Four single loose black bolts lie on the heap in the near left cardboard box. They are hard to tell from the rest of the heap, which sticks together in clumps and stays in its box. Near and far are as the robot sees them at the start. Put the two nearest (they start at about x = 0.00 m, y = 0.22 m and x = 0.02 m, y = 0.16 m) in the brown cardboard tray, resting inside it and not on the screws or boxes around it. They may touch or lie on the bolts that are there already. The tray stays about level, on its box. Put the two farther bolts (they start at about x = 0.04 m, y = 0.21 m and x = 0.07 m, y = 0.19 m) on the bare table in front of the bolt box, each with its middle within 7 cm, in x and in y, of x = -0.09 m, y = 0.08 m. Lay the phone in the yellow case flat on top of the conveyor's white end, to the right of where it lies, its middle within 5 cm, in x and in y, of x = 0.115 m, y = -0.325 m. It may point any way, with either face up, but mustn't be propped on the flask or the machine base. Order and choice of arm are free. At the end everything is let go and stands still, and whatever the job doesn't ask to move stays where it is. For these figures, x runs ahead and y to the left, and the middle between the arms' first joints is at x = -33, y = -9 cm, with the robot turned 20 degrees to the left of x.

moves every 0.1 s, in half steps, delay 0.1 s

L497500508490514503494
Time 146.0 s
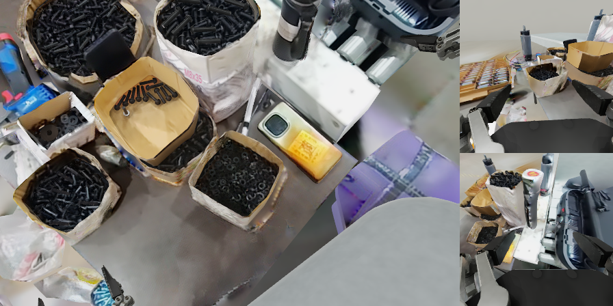C573 R569673360431559542554502584101e646645243 L437707267457527586589498545100e504652126

L495500513480526508494
L488488521476536513488
L490488524472540513491
L486486527471542515486
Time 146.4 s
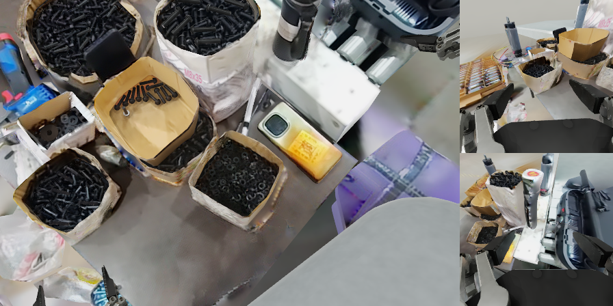C573 R569673360431559542554502584101e646645243 L437709270476542588597509522089e488652123

L486484527474542514490
L484484526473542516486
L483486526471542515491
L484486526471542515487
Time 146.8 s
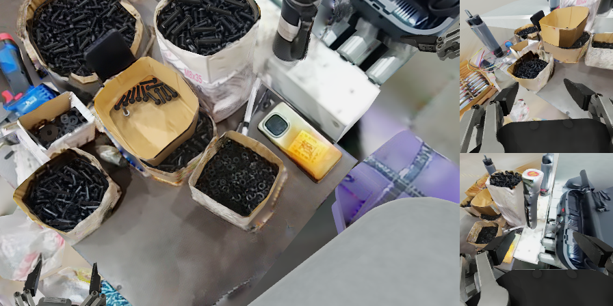C573 R569673360431559542554502584101e646645243 L436708274499559581598517488074e459650126

L480490527473542516491
L481492525472542513486e324428572
L479494524471542515490e322392590
L481498523469542515486
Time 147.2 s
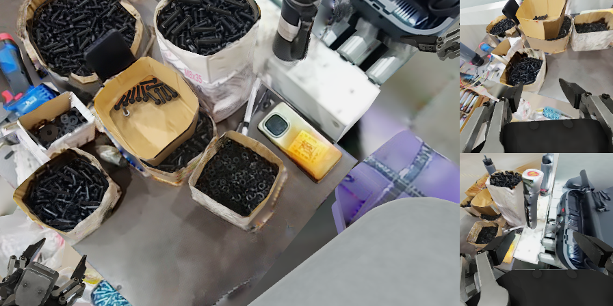C573 R569673360431559542554502584101e646645243 L435706279516575565587520455059e426634141

L480500521469542515491
L473502516469542517487
L473508512464542517491e445312686
L479506518467542516486
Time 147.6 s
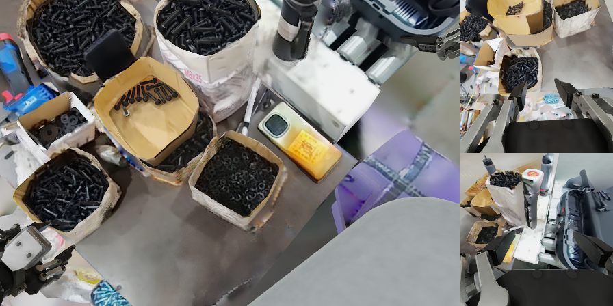C573 R569673360431559542554502584101e646645243 L433706282525588540568513428044e403597172

L484502522469542515490
L484502522470540513486
L483502524470540513490
L484506522470540513486
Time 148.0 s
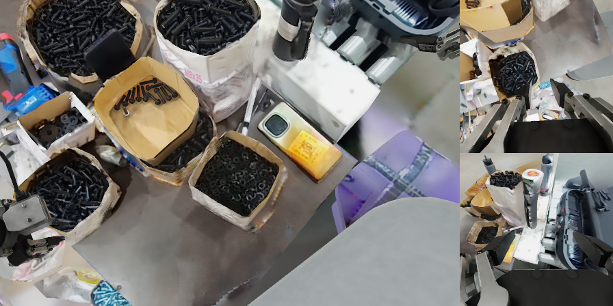C573 R569673360431559542554502584101e646645243 L431707285525596511542499409029e403581203

L484506522472542513491
L483514526474540514489
L483522530478538515493
L486550529487532519495
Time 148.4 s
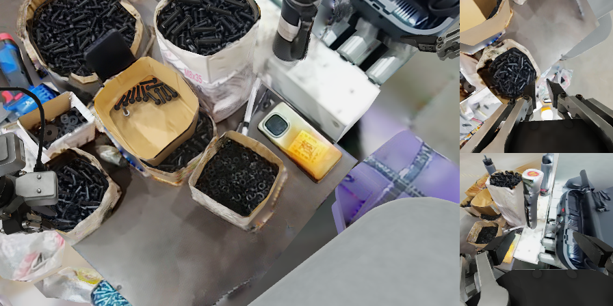C573 R569673360431559542554502584101e646645243 L428709289515598485514483402016e408577229

L489574526495528521500
L497568509497520516500
L499550502498514512500
L496524501500506506500
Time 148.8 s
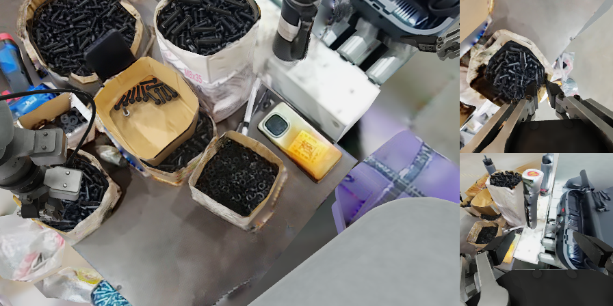C573 R569673360431559542554502584101e646645243 L427721293500598483501483402015e413581243

L501508498e497510503
hold
hold
hold
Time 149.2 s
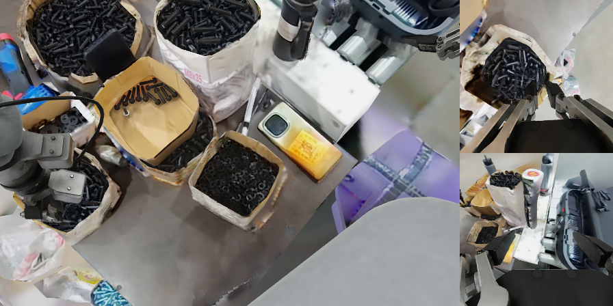C573 R569673360431559542554502584101e646645243 L427722293499598482501482402015e413582244

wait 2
L500506500498504499500
L502512501500510500500
L501512503500510500500
L503512499500506500500
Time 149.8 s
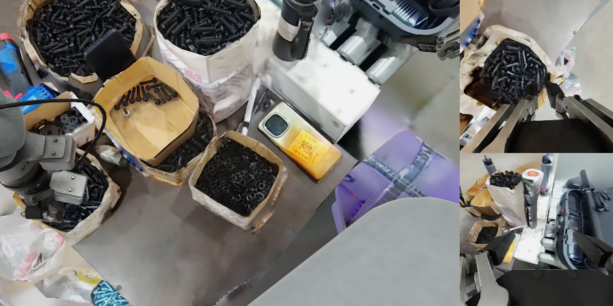C573 R569673360431559542554502584101e646645243 L427724293499598482496482402015e413583245

L501514498500504500500
L499512497
L499512497
L499514497
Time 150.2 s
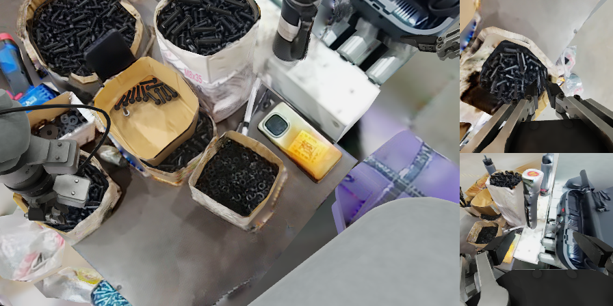C573 R569673360431559542554502584101e646645243 L427726293499598482494482402015e412585246

L499514497e492516499
L497512497e490516499
L500510500
L499510502
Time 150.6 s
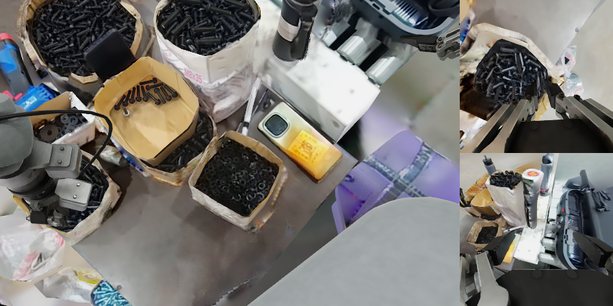C573 R569673360431559542554502584101e646645243 L427729292498598482494482402015e411587246

L497510501
L497510501
L498510499
L498510499
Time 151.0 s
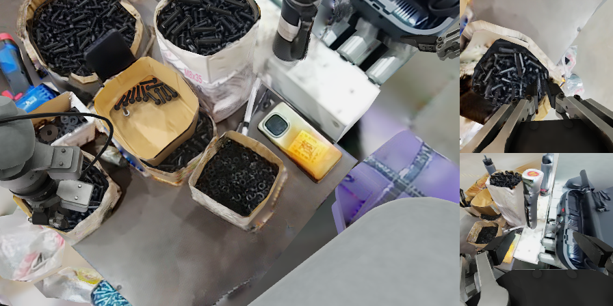C573 R569673360431559542554502584101e646645243 L427730292499598482494482402014e411588246

L500500500
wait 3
L500502500500500500486
L500504500500500500486
L500502500500500500493
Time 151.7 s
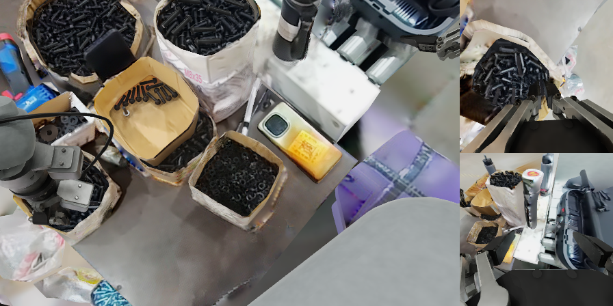C573 R569673360431559542554502584101e646645243 L427730292498598482494482402005e411588246

L500502500500500500495
L500502500500500500495
L500502500500500500495
L501468504
L500434511
L498392523
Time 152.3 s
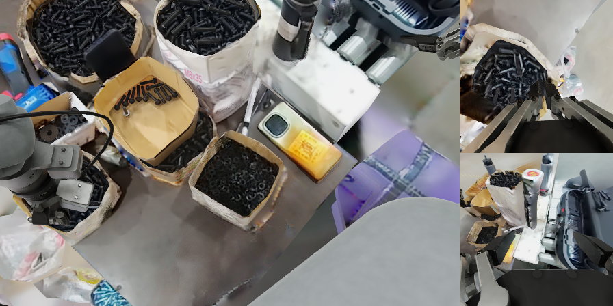C573 R569673360431559542554502584101e646645243 L427725292498598481494481402005e412584245

L500372530
L514376545
L528388559
L554424582510498501495
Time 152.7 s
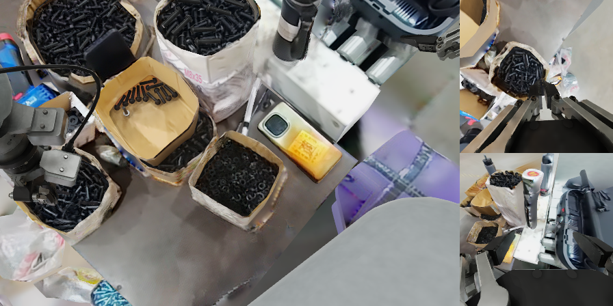C573 R569673360431559542554502584101e646645243 L431702298499598481494481402005e416575242

L573454600516494502495e522500533
L588480601515496499495e519520549
L594492601513496498495
L593496603511496498495
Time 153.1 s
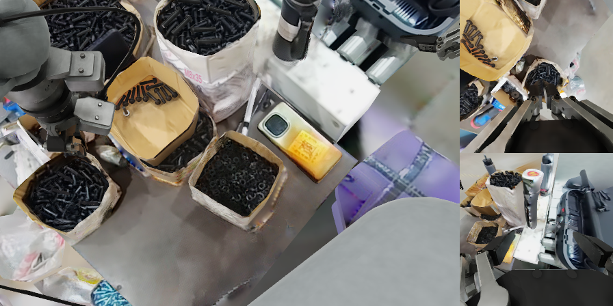C573 R569673360431559542554502584101e646645243 L446697318499600491499491400005e422575250

L591496602511496498496
L576512590513496500495e520550558
L568528577511496500496e512560551
L548564544506496496495
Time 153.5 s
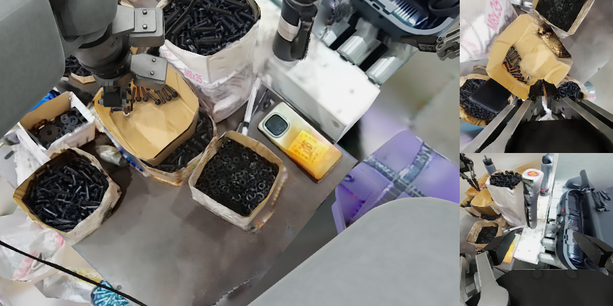C573 R569673360431559542554502584101e646645243 L463701337499600499502499400005e428584263

L526588524
L505590504
L501580498e487570519
L498556499e482562509
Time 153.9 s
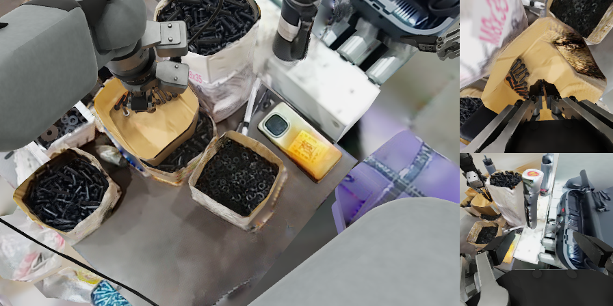C573 R569673360431559542554502584101e646645243 L464716339498600500502500400005e428594268

L505540498
L503516503498500499514
L499504504500500500511
L499498504500500500508e491514497
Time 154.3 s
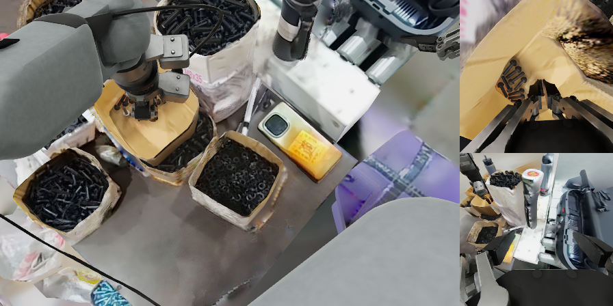C573 R569673360431559542554502584101e646645243 L465722338499600499502499400014e426600269

Le489514494
L504498501
hold
hold
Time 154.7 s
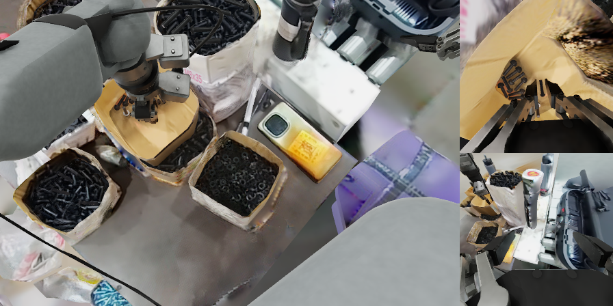C573 R569673360431559542554502584101e646645243 L465722338500600499502499400014e426602269

hold
L499468502
L500438500
L499406502
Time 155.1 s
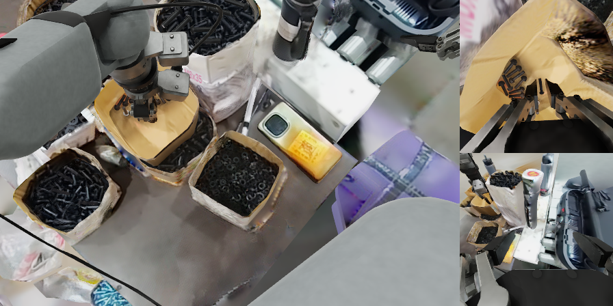C573 R569673360431559542554502584101e646645243 L465716338499600498503498400014e425598267

L497392497
L482408479502502501500e475452455
L470432460502504501500e460462444
L450468425500506500500
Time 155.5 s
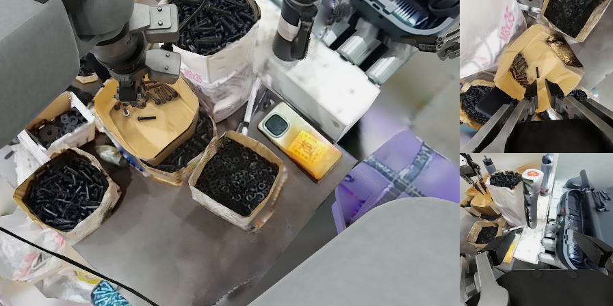C573 R569673360431559542554502584101e646645243 L461699334499600499502499400014e421589259

L438486406500508500500
L428500392500508500500
L430502393500510500500
L435518397498510499500
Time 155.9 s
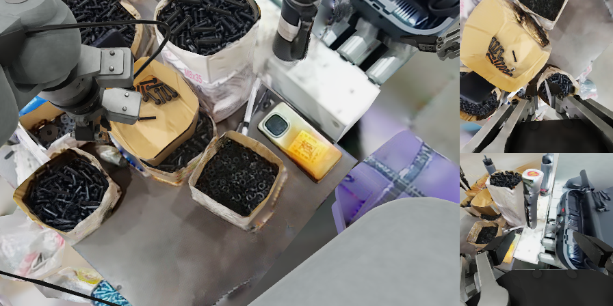C573 R569673360431559542554502584101e646645243 L447697315499600500496500400014e410586242

L438534404498508499500
L457568428
L474594453
L494602470
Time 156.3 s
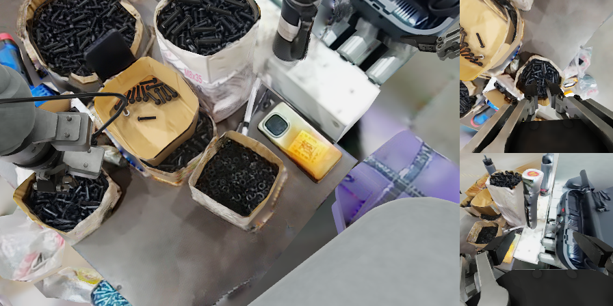C573 R569673360431559542554502584101e646645243 L437708303499600501492501400014e403589230

L500596481
L503570492
L502552494
L500526500
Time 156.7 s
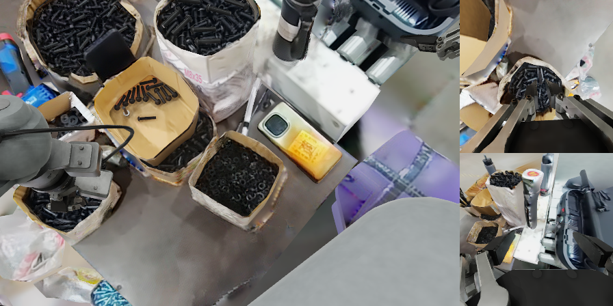C573 R569673360431559542554502584101e646645243 L437723301500600500492500400014e402595233

L499512497
hold
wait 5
L496516501
L491532501500498500500
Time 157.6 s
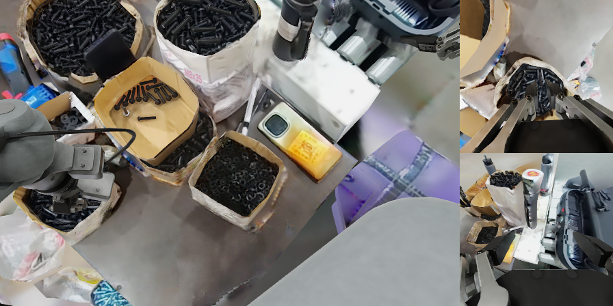C573 R569673360431559542554502584101e646645243 L437725301499600500492500400014e402598234

L495534496
L499528497
L500514500500500500485
L500504500500500500485
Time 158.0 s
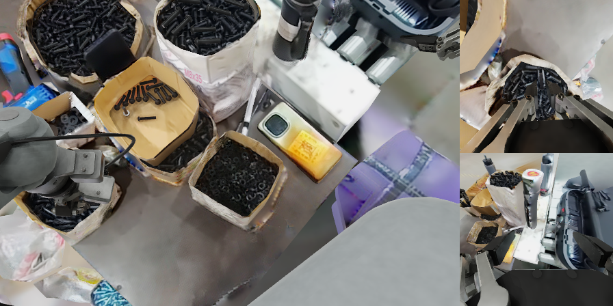C573 R569673360431559542554502584101e646645243 L436730301499600500493499400008e401600236

L501502498500500500492
hold
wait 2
L501470498
L501440498
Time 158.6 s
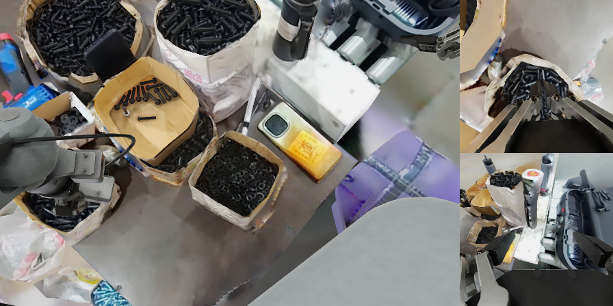C573 R569673360431559542554502584101e646645243 L436729300499600499493499400005e401598234

L500400506
L504378508
L512376521
L521386531
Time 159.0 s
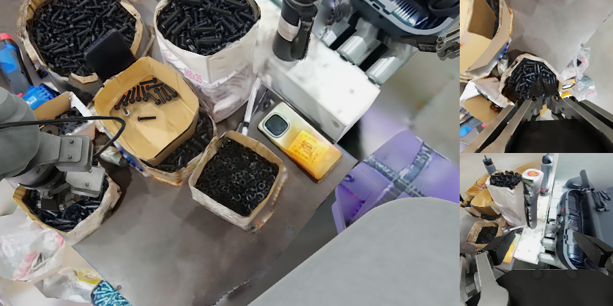C573 R569673360431559542554502584101e646645243 L436709300500600498494498400005e403590231

L547416554502498501496
L564442578502494501496
L579470589502494501496
L581488594502494501496
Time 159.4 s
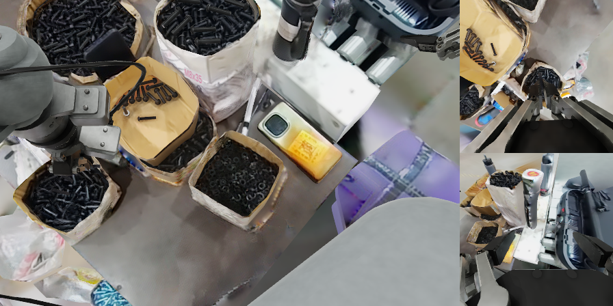C573 R569673360431559542554502584101e646645243 L448697313499600498498498400005e409584240

L584498593503496499496
L581498590503494499496
L565520574503494499496e554518576
L553542559e544528566
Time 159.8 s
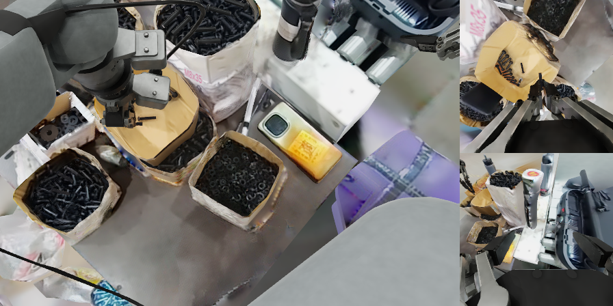C573 R569673360431559542554502584101e646645243 L464698329500600500501500400005e419588256

L523572531
L510588514
L500584500
L503572499
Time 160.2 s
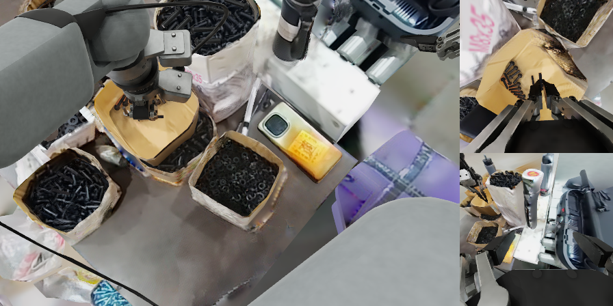C573 R569673360431559542554502584101e646645243 L467714333499600500502500400005e423595264

L502550501
L503536499
L501516503500498500514
L499504502500498500511
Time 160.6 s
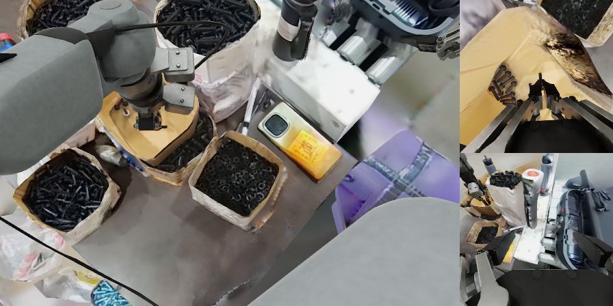C573 R569673360431559542554502584101e646645243 L467722333499600499502499400006e423601266

L501498503500500500508e496510499
Le494510498
L504498501
L504498501
